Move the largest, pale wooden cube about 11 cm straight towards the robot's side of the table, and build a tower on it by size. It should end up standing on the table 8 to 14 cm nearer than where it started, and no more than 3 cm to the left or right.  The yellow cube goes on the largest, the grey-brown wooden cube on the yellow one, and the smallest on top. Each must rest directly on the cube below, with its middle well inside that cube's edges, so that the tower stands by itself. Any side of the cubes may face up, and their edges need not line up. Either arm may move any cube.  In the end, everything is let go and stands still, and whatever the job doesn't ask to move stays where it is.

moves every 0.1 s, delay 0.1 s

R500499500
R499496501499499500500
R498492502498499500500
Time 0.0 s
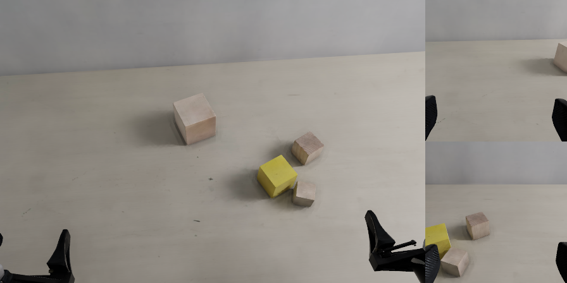C556 R576629303489525596599500511100 L429631294496527596600504503100

R496486503497498501500
R496481505495498500500
R494477508494497500500
R492474511492496500500
R490472514491496501500
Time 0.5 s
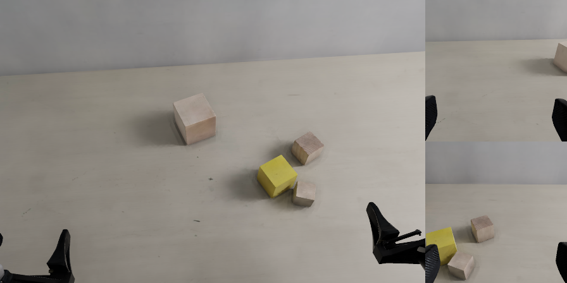C556 R574622305486530594599501514100 L429631294496527596600504503100

R488470518491496501500
R485470523490495501500
R482470528489495500500
R479471534488495500500
R476474538488495499500
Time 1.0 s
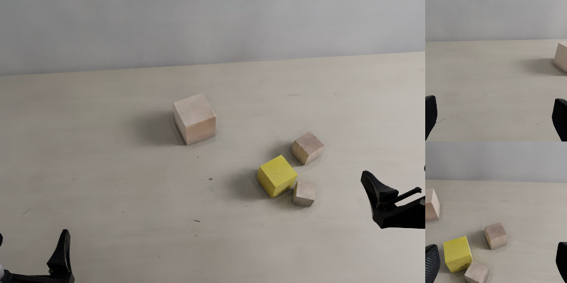C556 R568609313480542588598504521100 L429631294496527596600504503100

R473477543488495498500
R469482547488495498500
R465488550488495497500
R461495552487495497500
R457501553487495496500
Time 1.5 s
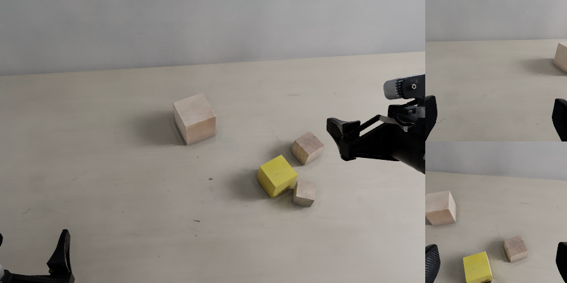C556 R554600331474557578596506528100 L429631294496527596600504503100

R453508553487496496500
R450515551488496495500
R449522548489496495500
R448529545489496495500
R448534541489496495500
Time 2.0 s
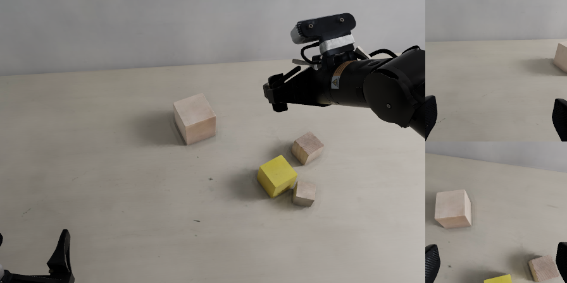C556 R532606352473571565594506533100 L429631294496527596600504503100

R449539536490496494500
R450542531491497494500
R453544525492497494500
R456545521492498494500
R461544516493498494500
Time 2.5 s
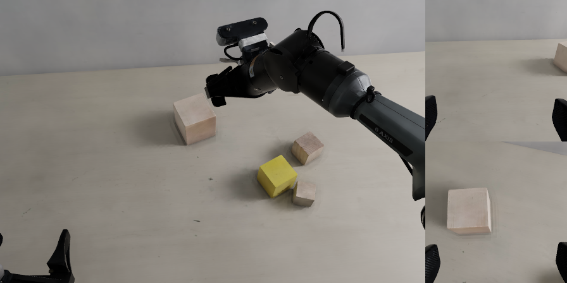C556 R510623365475581553593504538100 L429631294496527596600504503100

R465542512494498495500
R471538509495498495500
R476534507496499496500
R481528505497499496500
R486521503498499497500
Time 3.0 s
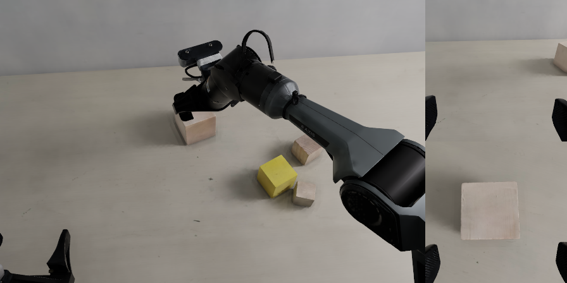C556 R496640368479587545591502540100 L429631294496527596600504503100

R492513502
R497505501
hold
hold
hold
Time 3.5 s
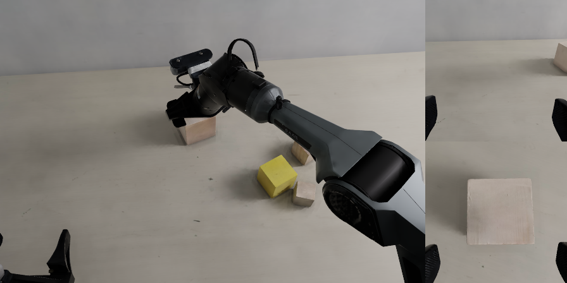C556 R493645369479588543591501541100 L429631294496527596600504503100

hold
hold
hold
hold
hold
hold
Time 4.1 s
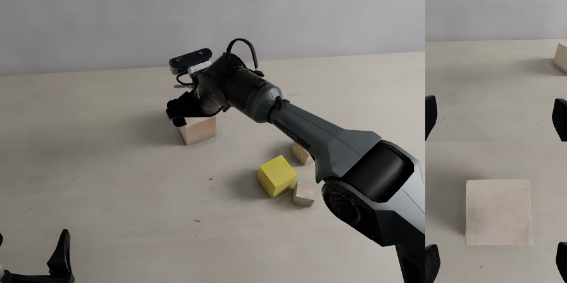C556 R493644369480588544591500541100 L429631294496527596600504503100

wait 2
R498509506
R496517512
R495528518
R494532520
R495526519
R497521518
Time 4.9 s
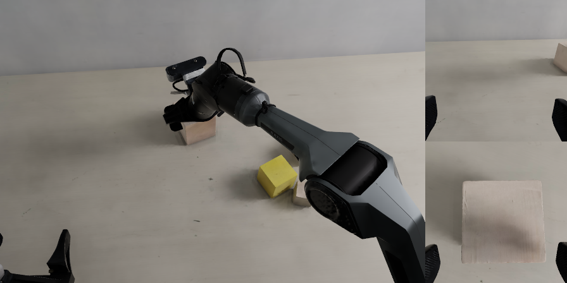C556 R490654372482589542591499541100 L429631294496527596600504503100

R498515516
R497512515
R498510513
R498508511
R500505509
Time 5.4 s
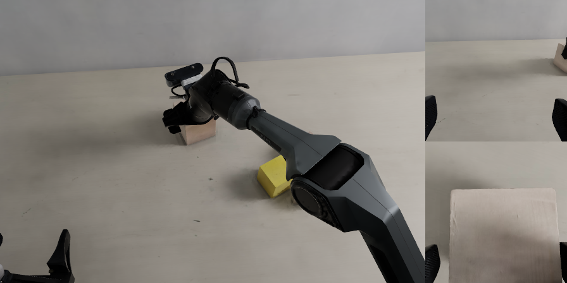C556 R489662376482589542591499541100 L429631294496527596600504503100

R500503509
R500504509
R499504509
R499505509
R499504508
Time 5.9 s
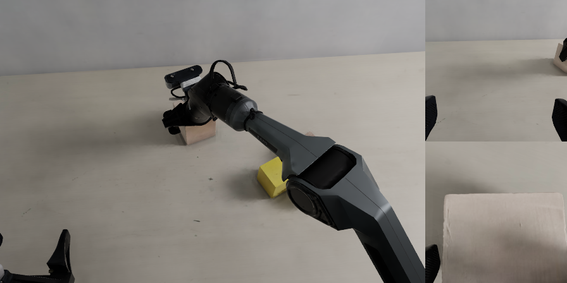C556 R488664378482589543591499541100 L429631294496527596600504503100

R500501507
R501499506
R502497505
R502498505
R502498504500499501490
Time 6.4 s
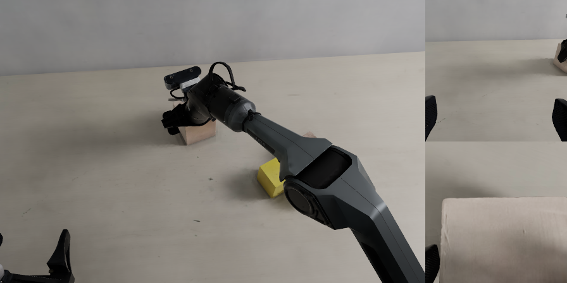C556 R488666378481588543591499541100 L429631294496527596600504503100

R501498504500499501490
R500499502500500501481
R500500500500500500481
R500501499500500500481
R499501499500500500481
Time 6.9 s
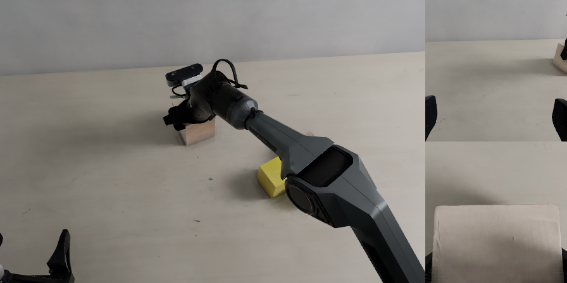C556 R488665380480588543591500542079 L429631294496527596600504503100

R499501499500500500490
R499501499500500500490
R499501499500500500490
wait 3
R501491494
R501482489
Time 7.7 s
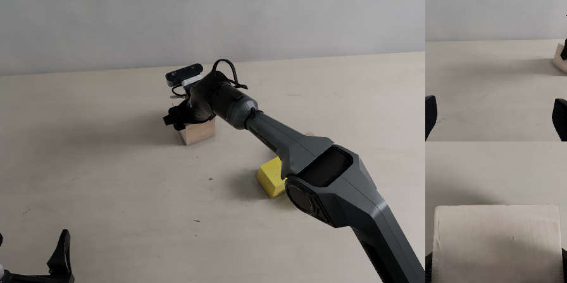C556 R488665380480588543591500542079 L429631294496527596600504503100

R501478476
R499475466
R496473468
R494475467504499502490
R494477468505499503490
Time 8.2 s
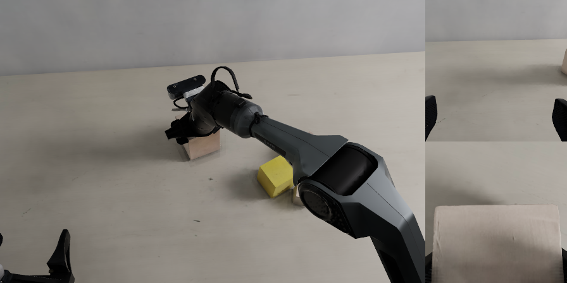C556 R491664367484591539591499541079 L429631294496527596600504503100

R495480470505500503490
R494481481505500503490
R494486487505500503490
R494490491505500503490
R495492492504500503490
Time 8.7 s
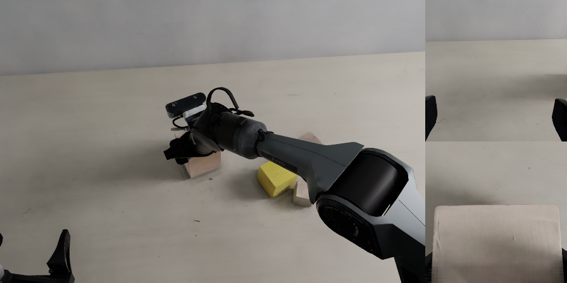C556 R492663356484590540591498541079 L429631294496527596600504503100

R495492493504499503490
R494491495504499503490
R495490497503499502490
R495493500503499502490
R496496500
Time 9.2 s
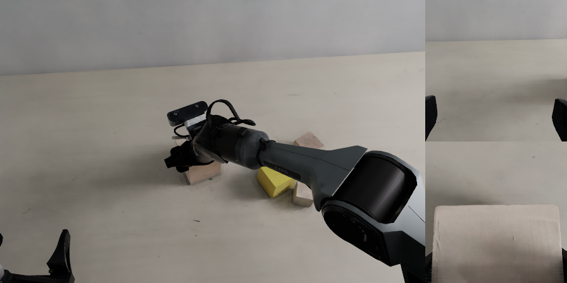C556 R492665353482589542592499540079 L429631294496527596600504503100

R496498500
R496500500
R497501500
R497501500
R497501500
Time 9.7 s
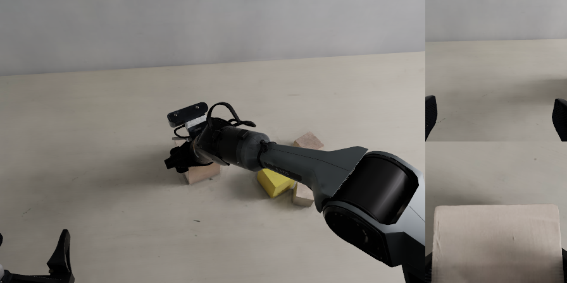C556 R491665353481588543591500541079 L429631294496527596600504503100

R497500500
R497500500
R497501500
R498501500
R498500500
hold
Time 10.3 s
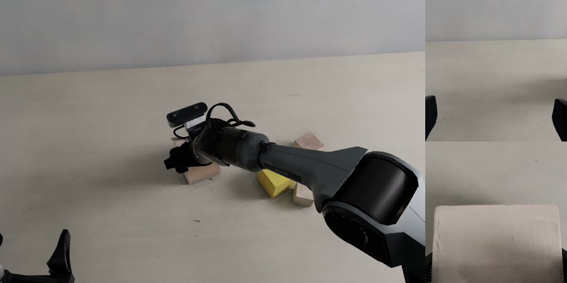C556 R491665353481588544591499541079 L429631294496527596600504503100

hold
R499501500500500500522
R499501500500500500522
R499500500500500500514
R501497501
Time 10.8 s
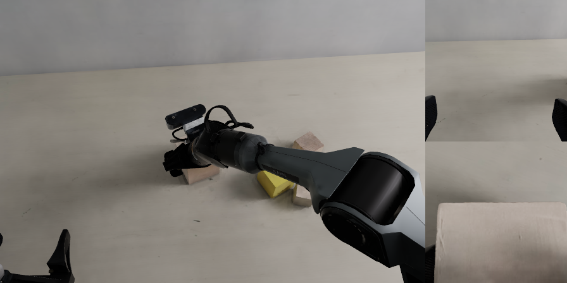C556 R490666352480588544591500542099 L429631294496527596600504503100

R502496502
R502497501
R502497501
R502497501
R502497501
R501498500
R501498500
R501498500
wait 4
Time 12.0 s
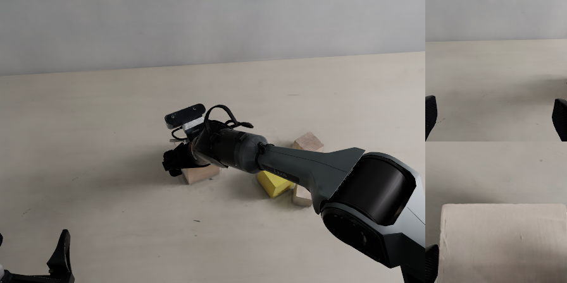C556 R490665352480588544591500542099 L429631294496527596600504503100

R503491495
R505481490
R508467481
R511459475
R521461470497499499500
R531466468496497498500
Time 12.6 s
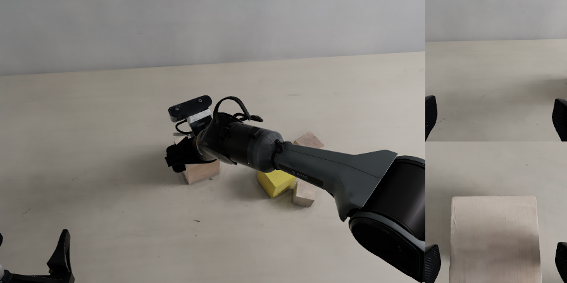C556 R494653348480587545591499541099 L429631294496527596600504503100

R539484473495496498500
R543498480495497498500
R542507486496497498500
R540509489497497499500
R538507491497496500500
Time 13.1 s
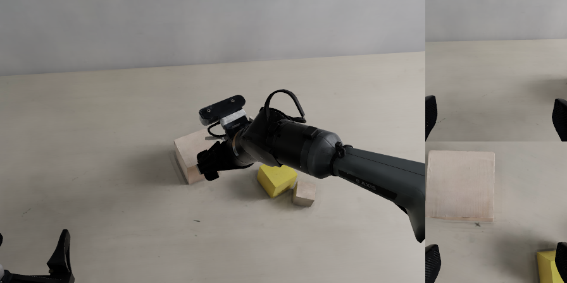C556 R510646339482590540590498544099 L429631294496527596600504503100

R536506492498496501500
R537507492498497501500
R535507492498497501500
R531506493499497501500
R523505495
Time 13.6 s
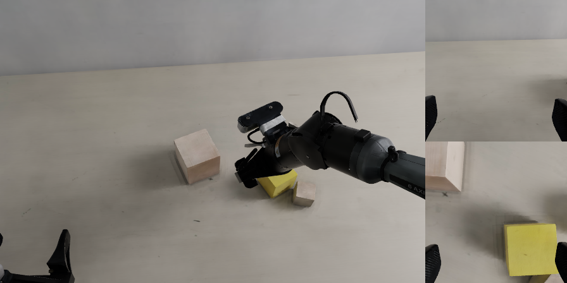C556 R528648336482592535588499548099 L429631294496527596600504503100

R518504497500498501495
R515504498500499501495
R513503498
R511503498
R509503499500499501500
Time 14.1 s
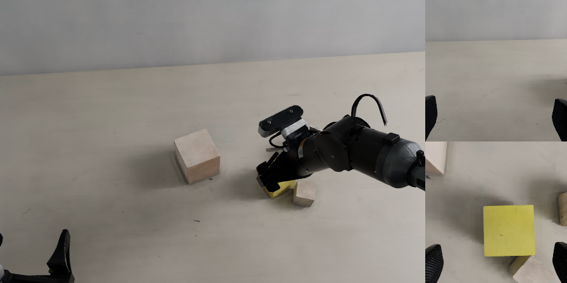C556 R535649334481592534587499550095 L429631294496527596600504503100

R508503500
R507503500
R507503499
R506502500
R503502501
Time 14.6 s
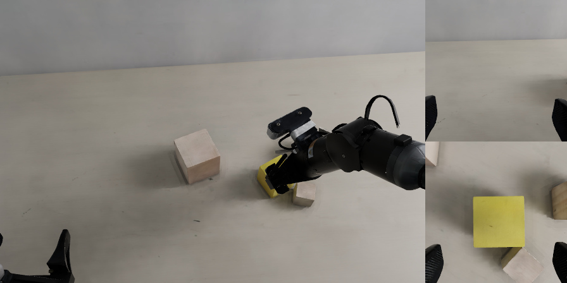C556 R539650334481593533586499551095 L429631294496527596600504503100

R501502501
R499502501
R499501501
R499501502
R499501502
R499502501
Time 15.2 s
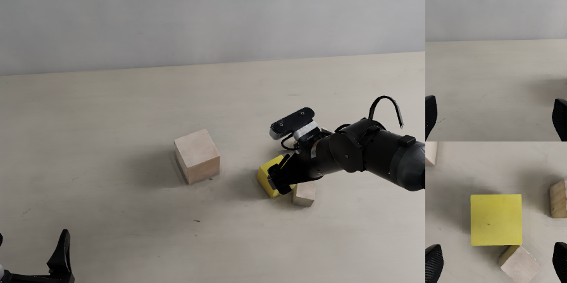C556 R539650334481592533586500551095 L429631294496527596600504503100

hold
hold
hold
hold
R498513504
R495526509
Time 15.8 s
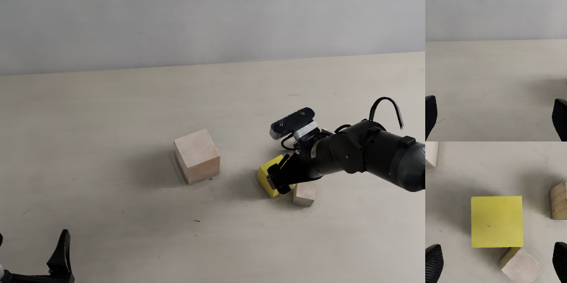C556 R539650334480592534586500550095 L429631294496527596600504503100

R496523507
R495525507
R495523508
R494524508
R495522507
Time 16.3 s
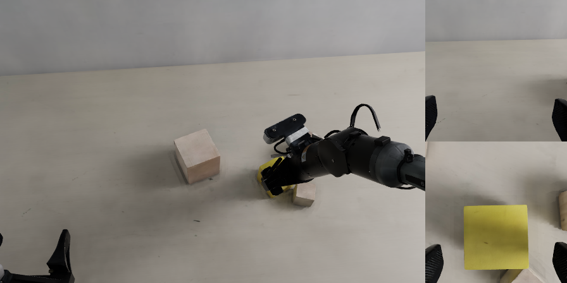C556 R537660338480592534587500550095 L429631294496527596600504503100

R496518505
R497512503
R497510502
R497510502
R497511502
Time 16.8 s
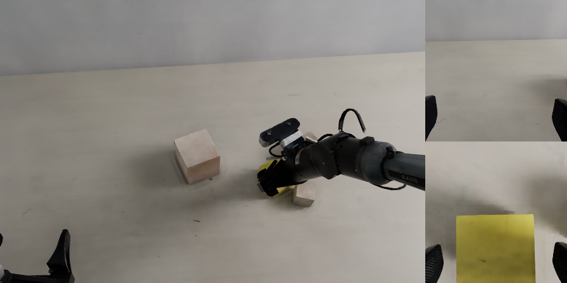C556 R536665339480592534587500550095 L429631294496527596600504503100

R496511503
R496510503
R496509503
R497505502
R497503502
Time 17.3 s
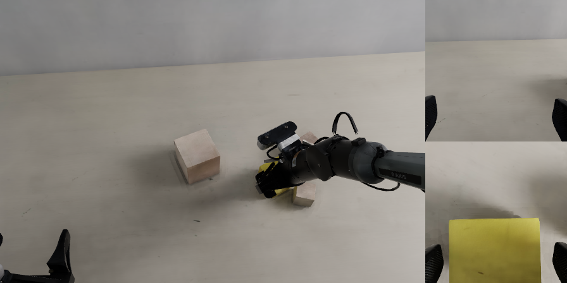C556 R536669340481592534587500550095 L429631294496527596600504503100

R497501502500499500490
R497501501499499500490
R497501501499499500481
R498501501500500500481
R499501500499500500481
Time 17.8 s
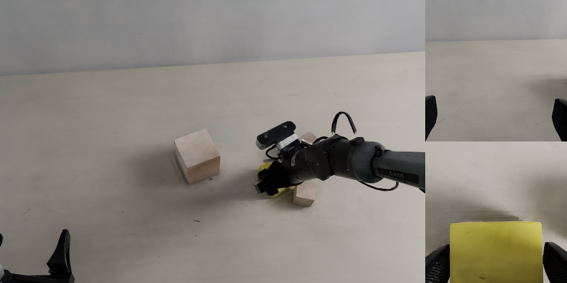C556 R535669340480592534586500550070 L429631294496527596600504503100

R499501500499500500481
R499501500499500500481
R499501499499500500481
R500500498500500500490
R500501498500500500490
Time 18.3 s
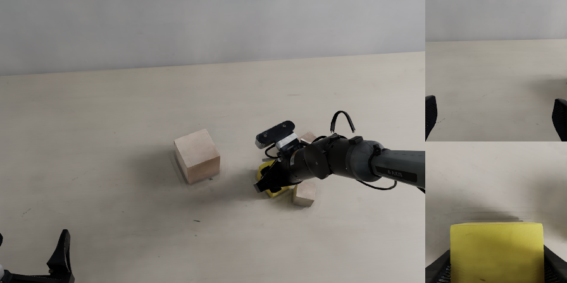C556 R535669341480592534587501550059 L429631294496527596600504503100

R501501499500500500490
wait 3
R498488499
R496474500500499500490
R488455503500497500490
R480440508501495500490
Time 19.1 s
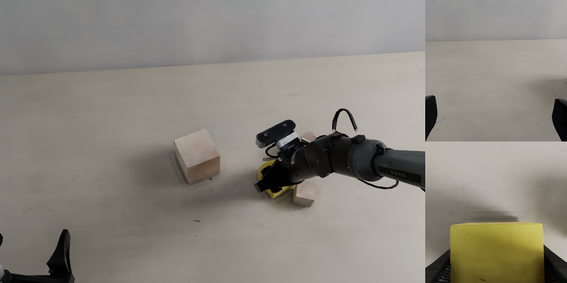C556 R535666340480593532586501550059 L429631294496527596600504503100

R467437512502493500490
R458441514501491500490
R456457513501492500490
R457472512500493499490
R460485511499494498490
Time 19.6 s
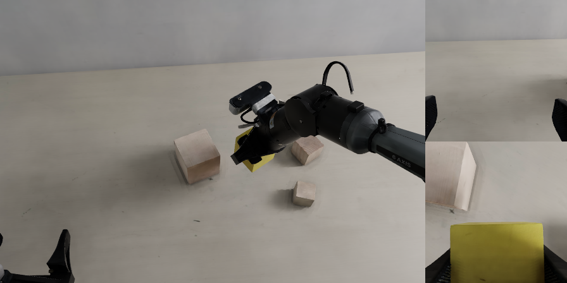C556 R519644345475592531581502559059 L429631294496527596600504503100

R472492508499496498490
R472494509500496499490
R468495511501496499490
R461495513501495499490
R470495510501497500490
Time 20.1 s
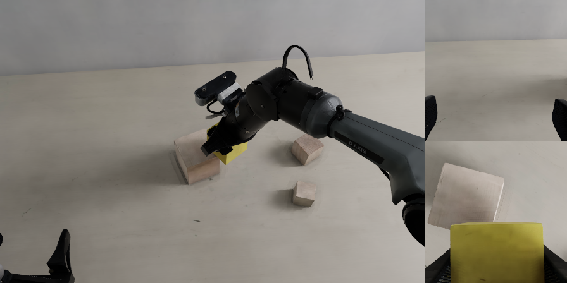C556 R503642349474592528575501566059 L429631294496527596600504503100

R474499508501498500490
R478502508500499499490
R478504508500499499490
R481503507
R485502505501499500490
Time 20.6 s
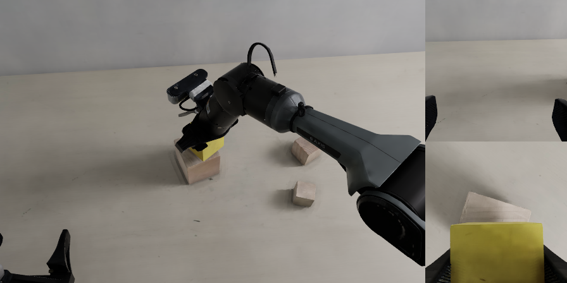C556 R493645351473593526573502568059 L429631294496527596600504503100

R490499505
R494500504
R496502503
R497504502
R497504503
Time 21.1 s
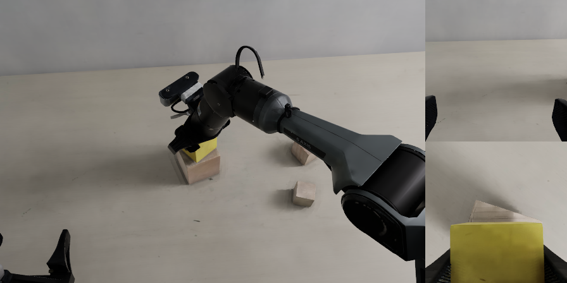C556 R491647351473593526573502568059 L429631294496527596600504503100

R497505503
R497504503
R497502503
R498500502
R498500502
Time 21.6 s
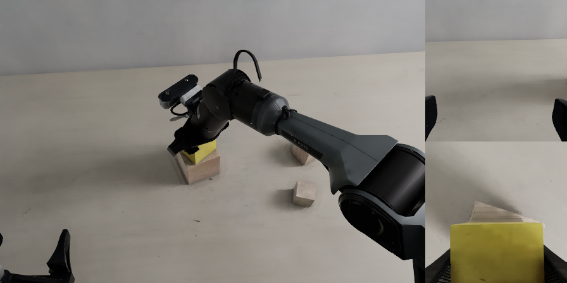C556 R490649352473593526573502568059 L429631294496527596600504503100

R499500502
R499500502
R499500502
hold
hold
hold
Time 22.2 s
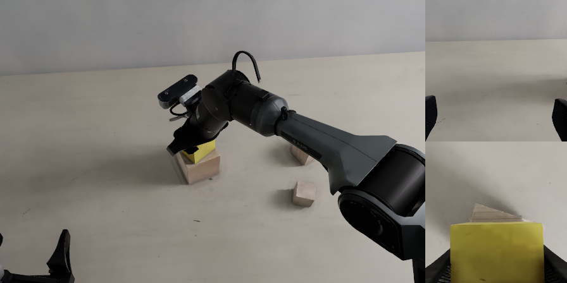C556 R490649352473592527573501568059 L429631294496527596600504503100

R500500500500500500531
R500500500500500500531
R500500500500500500521
hold
hold
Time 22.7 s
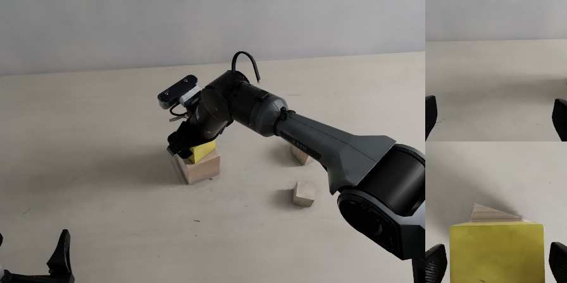C556 R490649352473592527573501568089 L429631294496527596600504503100

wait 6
R503487496
R507475492
R521463483
R533454476500501500500
R541468476500502500500
R545486480500503500500
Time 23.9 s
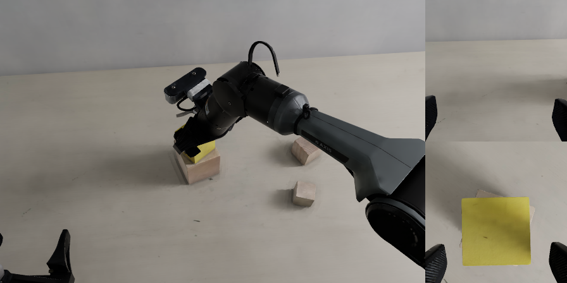C556 R497637346473592528574501568089 L429631294496527596600504503100

R547500484500503500500
R533502491
R531501492502502502500
R533500492502503502500
R539502490502503502500
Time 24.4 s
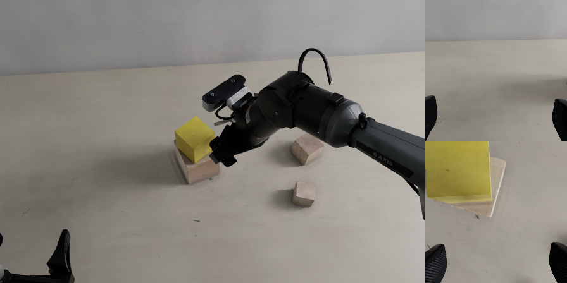C556 R512639342475592529576500565089 L429631294496527596600504503100

R530501493502503502500
R531502496502502502500
R534504498502503502500
R541506499502503502500
R531503499502503502500
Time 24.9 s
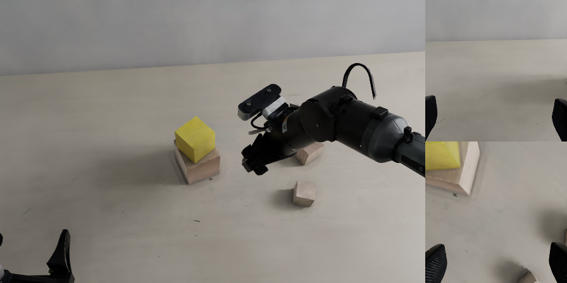C556 R529642339476592531579500561089 L429631294496527596600504503100

R530503503502502502500
R533504507502503502500
R540507510502503502500
R531505508502502502500
R529505511502502502496
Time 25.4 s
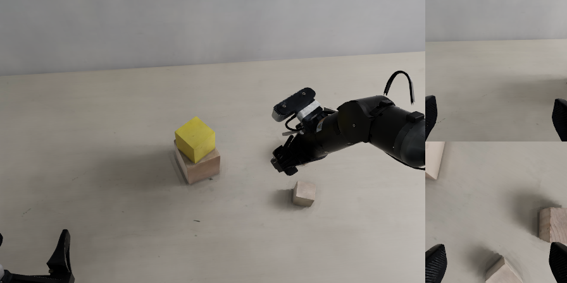C556 R541645341476591533581501558089 L429631294496527596600504503100

R530506514502502502500
R533507516502503501500
R528509514
R523509512
R519508511
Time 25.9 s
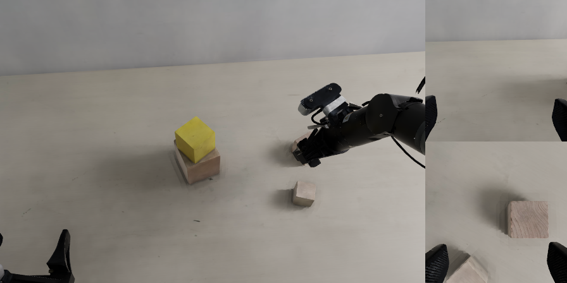C556 R553649347476590535583500556086 L429631294496527596600504503100

R516506511500501502500
R513503511
R510501510
R508500509
R508500509
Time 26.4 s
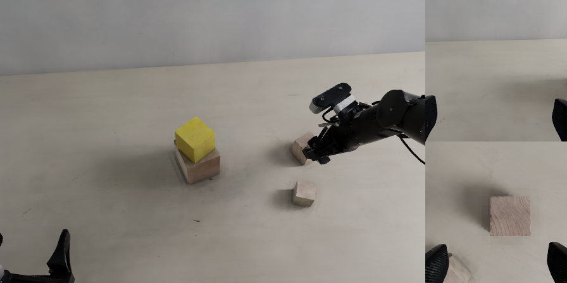C556 R558651350475590535583501556086 L429631294496527596600504503100

R508501509501501501500
R508501508
R507500507
R504499505
R502498504
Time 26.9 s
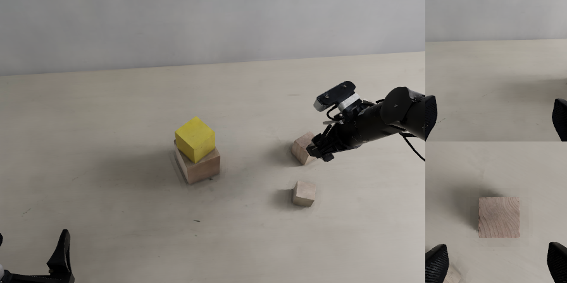C556 R561652352475590535583501555085 L429631294496527596600504503100

R501498504
R501498504
R501498503
R501499502
hold
